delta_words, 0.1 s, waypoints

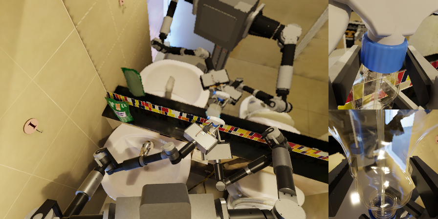R 257 990 423, -7 -22 97, -100 0 -7, 42. L 256 933 425, 73 16 66, 68 -14 -72, 33. Camera 1153, -1 87 49, 100 1 0

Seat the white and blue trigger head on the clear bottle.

R up 1 tipaway 0 close 7 L down 15 tipaway 0 close 5
